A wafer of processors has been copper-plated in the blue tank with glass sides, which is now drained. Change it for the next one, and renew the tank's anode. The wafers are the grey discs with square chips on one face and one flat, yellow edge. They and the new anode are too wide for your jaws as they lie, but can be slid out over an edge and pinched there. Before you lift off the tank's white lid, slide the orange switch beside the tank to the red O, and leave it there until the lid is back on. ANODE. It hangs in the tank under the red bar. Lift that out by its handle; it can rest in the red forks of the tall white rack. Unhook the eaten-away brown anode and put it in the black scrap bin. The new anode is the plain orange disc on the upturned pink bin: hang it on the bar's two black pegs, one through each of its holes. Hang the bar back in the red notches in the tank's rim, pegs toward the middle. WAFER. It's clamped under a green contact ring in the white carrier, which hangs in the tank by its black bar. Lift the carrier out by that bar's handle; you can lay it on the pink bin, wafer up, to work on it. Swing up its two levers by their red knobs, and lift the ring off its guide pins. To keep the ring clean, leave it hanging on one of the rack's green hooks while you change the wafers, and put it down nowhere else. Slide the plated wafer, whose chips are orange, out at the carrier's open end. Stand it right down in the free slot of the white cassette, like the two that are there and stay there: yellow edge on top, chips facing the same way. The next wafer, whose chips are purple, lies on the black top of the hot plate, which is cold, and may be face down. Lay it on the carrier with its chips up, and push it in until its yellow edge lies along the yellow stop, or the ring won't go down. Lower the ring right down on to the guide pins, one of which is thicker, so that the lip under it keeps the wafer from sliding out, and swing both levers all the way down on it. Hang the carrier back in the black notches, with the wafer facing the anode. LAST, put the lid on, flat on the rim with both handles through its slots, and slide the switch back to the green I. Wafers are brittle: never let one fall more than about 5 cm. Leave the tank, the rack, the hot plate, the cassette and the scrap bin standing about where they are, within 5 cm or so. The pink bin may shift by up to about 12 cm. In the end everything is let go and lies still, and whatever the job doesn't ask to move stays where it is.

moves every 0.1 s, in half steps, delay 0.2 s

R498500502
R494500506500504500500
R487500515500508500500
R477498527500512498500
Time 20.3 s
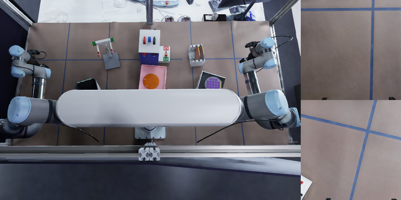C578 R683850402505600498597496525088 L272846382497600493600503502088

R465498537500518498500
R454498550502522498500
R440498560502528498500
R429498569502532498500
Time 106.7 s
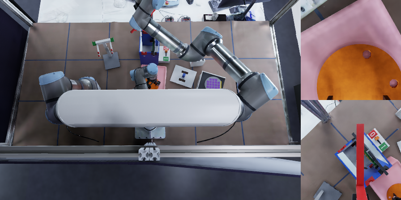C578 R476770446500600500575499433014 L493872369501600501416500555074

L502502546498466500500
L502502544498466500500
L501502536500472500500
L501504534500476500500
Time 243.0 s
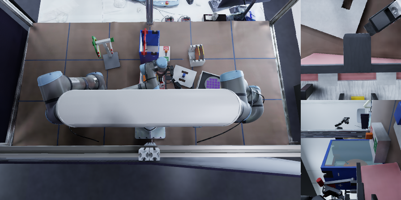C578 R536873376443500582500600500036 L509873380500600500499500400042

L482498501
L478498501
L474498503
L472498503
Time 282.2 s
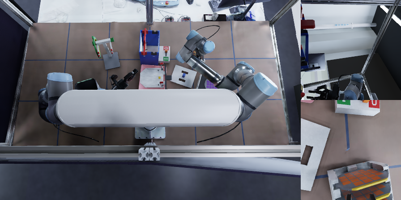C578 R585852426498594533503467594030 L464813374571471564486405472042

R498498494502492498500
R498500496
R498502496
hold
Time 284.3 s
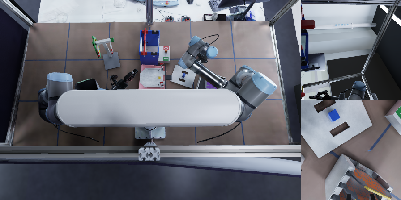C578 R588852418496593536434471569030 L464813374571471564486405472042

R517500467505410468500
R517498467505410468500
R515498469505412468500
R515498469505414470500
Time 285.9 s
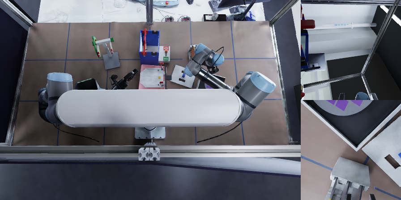C578 R594851405493593535410509457030 L464813374571471564486405472042

hold
hold
hold
hold
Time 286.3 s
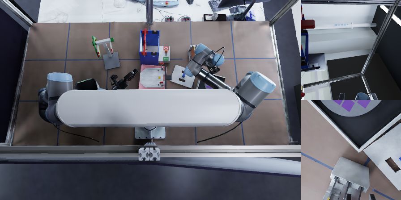C578 R594851404493593535413511452030 L464813374571471564486405472042

hold
R502502498500498500500
R507504484496490496500
R513510465492478490500
R522514443485464485500
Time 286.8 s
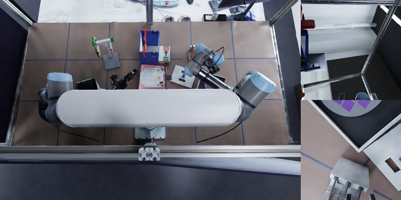C578 R594851404493594535413512452030 L464813374571471564486405472042

R527516421479450479500
R530518401473440477500
R534518387469432477500
R535516379467426477500
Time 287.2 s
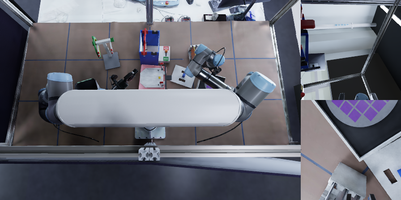C578 R596852399495596529421514441030 L464813374571471564486405472042

R533514377465426481500
R531510381465428483500
R528506391467434487500
R522502407474444491500
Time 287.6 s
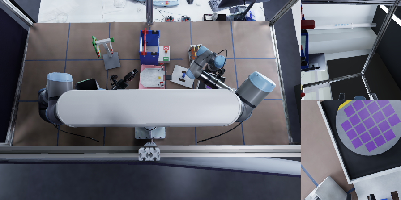C578 R600854385498599515443511419030 L464813374571471564486405472042

R515500429480458495500
R510500454486472499500
R505500472492484498500
R503500484496492500500
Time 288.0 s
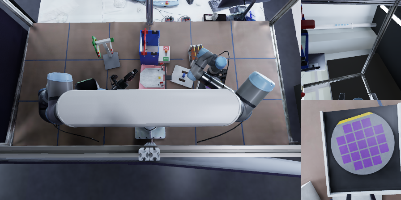C578 R603855374500600503464503407030 L464813374571471564486405472042

R502500492
R500500494
hold
hold
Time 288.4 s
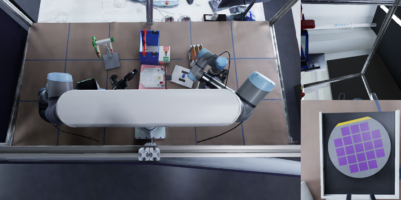C578 R604854372500600500469500405030 L464813374571471564486405472042

hold
hold
hold
hold
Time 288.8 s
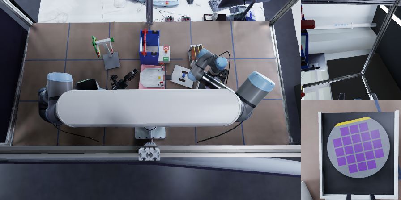C578 R604854371500600500469500405030 L464813374571471564486405472042

hold
R494532506
R484594509
R480626509
R482612507
R488580502
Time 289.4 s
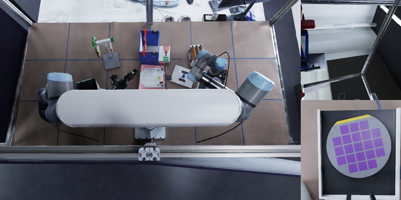C578 R603858372500600500469500405030 L464813374571471564486405472042

R494546500
R498524500
R500512500
R502506500
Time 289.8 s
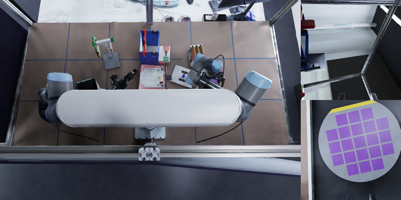C578 R601869372500600500469500405030 L464813374571471564486405472042

hold
hold
hold
hold
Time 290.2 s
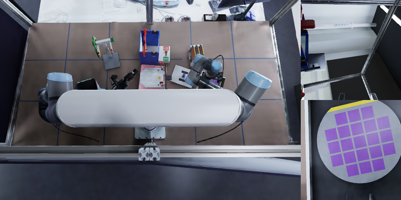C578 R601870372500600500469500405030 L464813374571471564486405472042

hold
R500510500
R500522500
R500534500
R498534500
R498530500
R498522500
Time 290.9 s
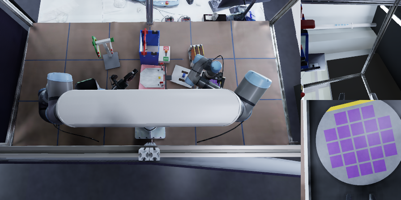C578 R601872372500600500469500405030 L464813374571471564486405472042

R498516500
R500510500
R500506500
R502504500
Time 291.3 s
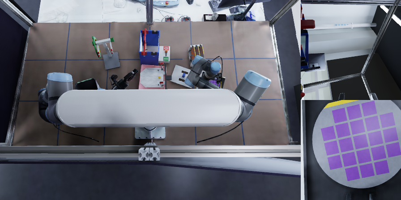C578 R601875372500600500469500405030 L464813374571471564486405472042

R504502498
R506502498
R510500496
R512500496
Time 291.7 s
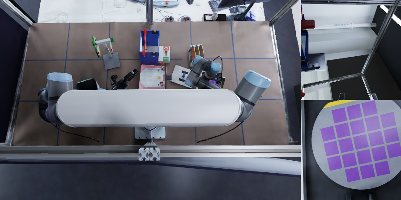C578 R601876372500600500469500405030 L464813374571471564486405472042

R512498496
R516498495
R520498495
R524498493
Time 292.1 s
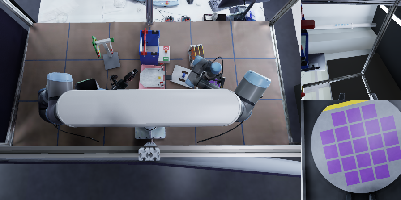C578 R603876372500600500469500405030 L464813374571471564486405472042

R526498493
R500500500
hold
R494500502
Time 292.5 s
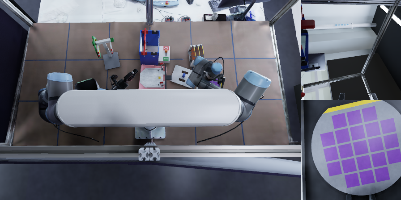C578 R604876371500600500469500405031 L464813374571471564486405472042

R494500502
R496500502
hold
hold
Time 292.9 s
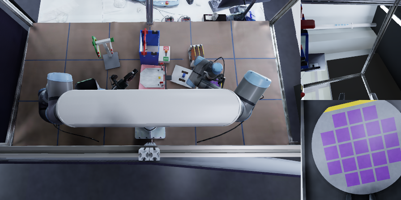C578 R604876371500600500469500405031 L464813374571471564486405472042

hold
hold
R500498500
R500496498
hold
R502496498
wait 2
R508498498
R514498495
R520498493
R524498493
R526500493
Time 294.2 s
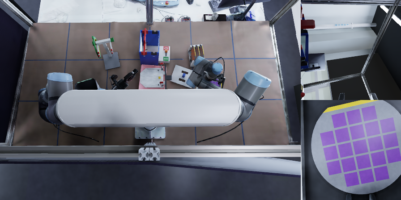C578 R605876371500600500469500405031 L464813374571471564486405472042

R528500493
R528500493
R528500493
R528498493
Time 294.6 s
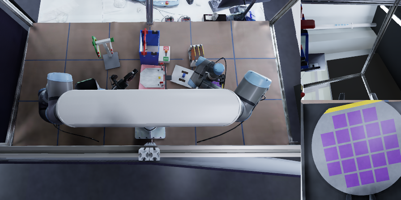C578 R607876370500600500469500405031 L464813374571471564486405472042

R528498493
R528498493
R528498493
R528498493
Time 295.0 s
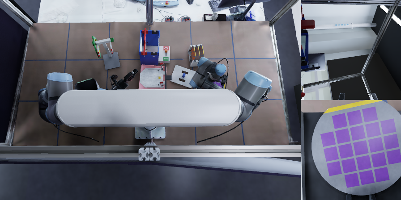C578 R611876369500600500469500405031 L464813374571471564486405472042

R528498493
R528498493
R528500493
R522500495
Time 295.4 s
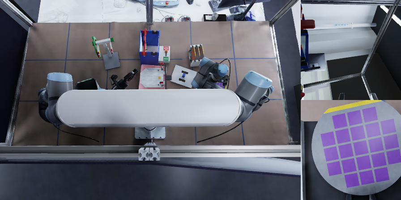C578 R614876368500600500469500405031 L464813374571471564486405472042

R516500497
R510498500
R504498500
hold
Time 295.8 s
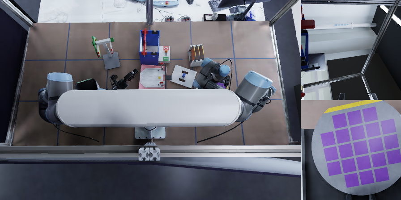C578 R617876367500600500469500405031 L464813374571471564486405472042

R494494502
R490492502
R488480502
R488470502
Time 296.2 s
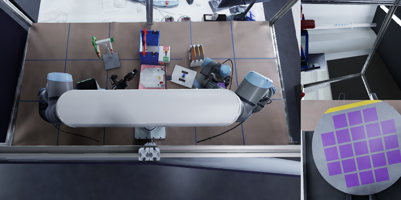C578 R617876367500600500469500405031 L464813374571471564486405472042

R490460502
R494462502
R496470502
R496480502
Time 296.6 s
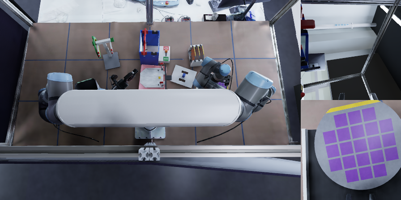C578 R616873367500600500469500405031 L464813374571471564486405472042

R496490500
R496494500
R496498500
hold
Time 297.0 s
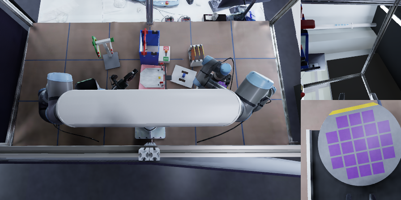C578 R616870367500600500469500405031 L464813374571471564486405472042

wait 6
R504502504502498502500
R513502516506494506500
R523504533517488513500
R534500553527482519500
R545494572537476527500
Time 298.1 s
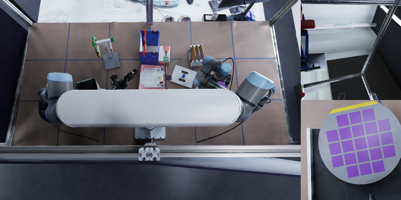C578 R616870368499600501470501405031 L464813374571471564486405472042

R551484586547472532500
R554470592553468534500
R552454592559466536500
R549438588561466534500
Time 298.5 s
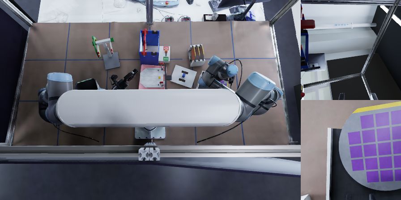C578 R621870376488598514478511403031 L464813374571471564486405472042

R543426578561466530500
R537422567557470526500
R528426551549474520500
R519438535537480515500
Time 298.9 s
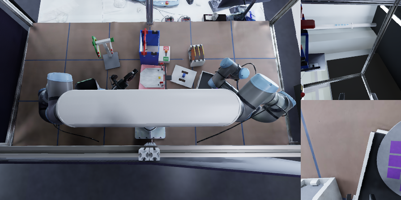C578 R626864386471589534488532406031 L464813374571471564486405472042

R513456522524486509500
R506472512514492505500
R504484506508496504500
R502492504
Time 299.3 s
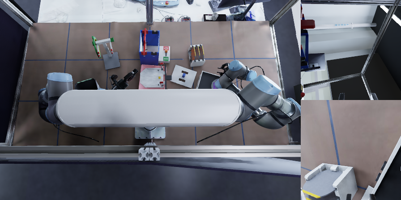C578 R629856391462580545494547412031 L464813374571471564486405472042

R502496502
hold
R502498502
R502504506504498500500
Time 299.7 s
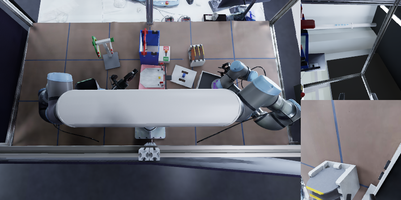C578 R629855392460579547494549413031 L464813374571471564486405472042

R504510512506494502500
R509520520510490504500
R515530527512486504500
R519536533516482505500
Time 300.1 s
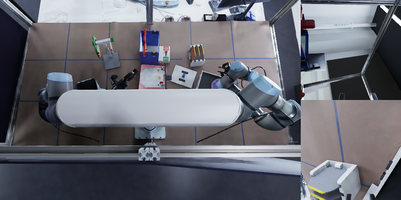C578 R630855393459578548495550414031 L464813374571471564486405472042

R525542537520478507500
R530546539524476507500
R536548539526472509500
R543550534530470509500
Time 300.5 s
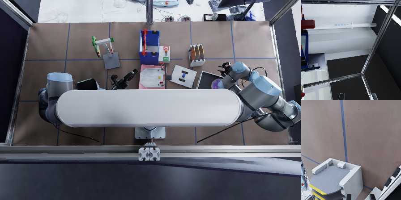C578 R631859397454574550499556417031 L464813374571471564486405472042

R549548530532468509500
R555546522536468509500
R561542514538466511500
R566538503540466510500
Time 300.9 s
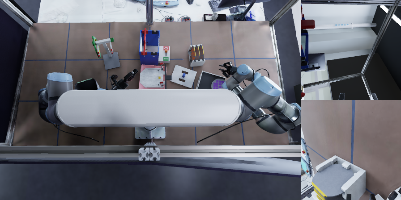C578 R636864401445565552507566425031 L464813374571471564486405472042

R570532491540466510500
R573528479542466508500
R575520469542468508500
R576514457542468508500
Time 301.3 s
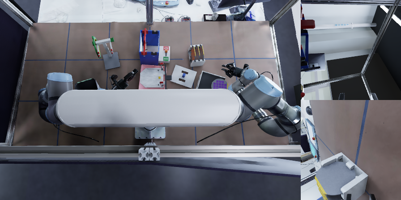C578 R643869402435554554513578438031 L464813374571471564486405472042

R576508449540470508500
R574502441540472508500
R570498435538474507500
R565494433534476507500
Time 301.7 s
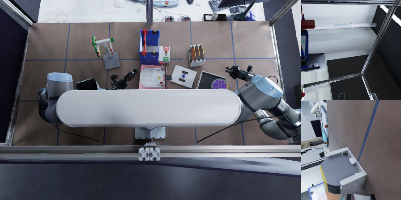C578 R652870398426541553517588455031 L464813374571471564486405472042

R559492434532480507500
R554490438528482505500
R546490442524484505500
R536492453520488503500
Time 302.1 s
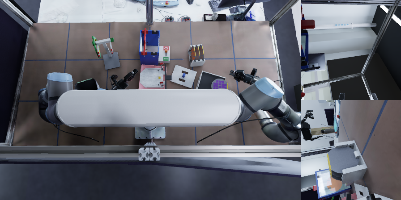C578 R660870391419531551518594471031 L464813374571471564486405472042

R527494463514492501500
R517498475508494502500
R511500486
R508502494
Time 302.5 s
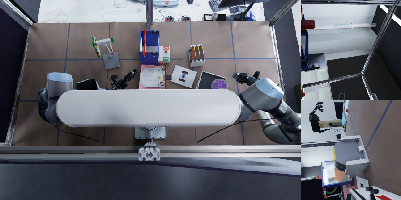C578 R664868385416525548518597481031 L464813374571471564486405472042

R504504496
R502504498
hold
hold
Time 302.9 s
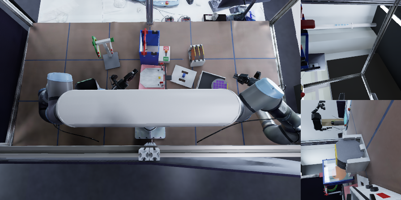C578 R665868383416524548517597482031 L464813374571471564486405472042

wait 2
R496506496500498500500
R489514484504490502500
R481524465508480506500
R472534439512468512500
R465538413517460519500
R464538391519452523500
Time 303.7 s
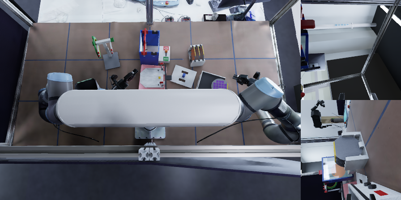C578 R664870381414523545517597484031 L464813374571471564486405472042

R465530377519450527500
R473520375519452529500
R482510385515458527500
R488504406513468524500
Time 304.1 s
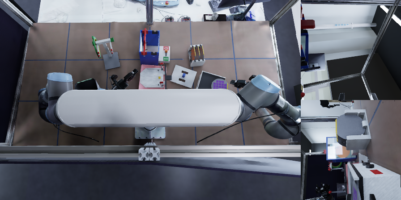C578 R660875370405512529511599493031 L464813374571471564486405472042

R494500436509480516500
R497498462504488510500
R499496480502494506500
R500496492
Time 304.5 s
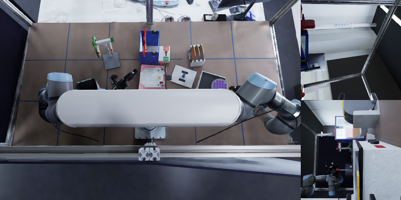C578 R658876358401502515502600499031 L464813374571471564486405472042

R500498498
hold
hold
hold
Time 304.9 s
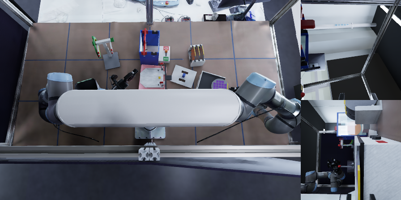C578 R658876356401500513500600500031 L464813374571471564486405472042

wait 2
R480500503
R442500508
R422498509
R432498507
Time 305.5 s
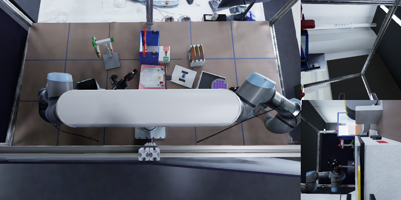C578 R657876357401500513500600500031 L464813374571471564486405472042

R452498502
R472498501
R488500498
R496500498
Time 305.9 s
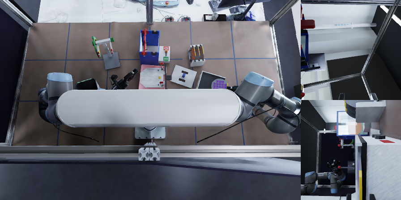C578 R649876358401499513499600500031 L464813374571471564486405472042

hold
hold
R502500498500500500470
R502500500500500500470
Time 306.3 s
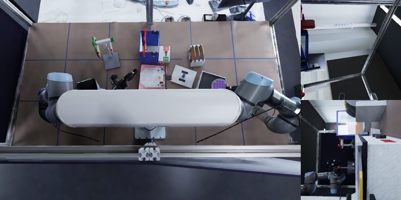C578 R648876358401500513500600500031 L464813374571471564486405472042

R500500500500500500470
hold
R500500500500500500483
hold
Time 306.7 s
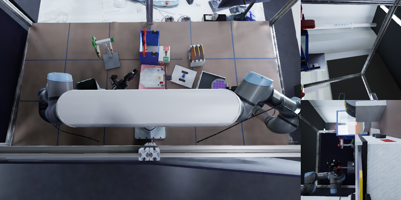C578 R648876358401500513500600500011 L464813374571471564486405472042

hold
R500488500
R500476500
R500464500
R500456500
R500452500
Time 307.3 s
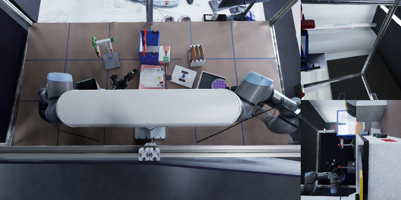C578 R648874357401500513500600500005 L464813374571471564486405472042

R500454500
R500464500
R500476500
R500486502
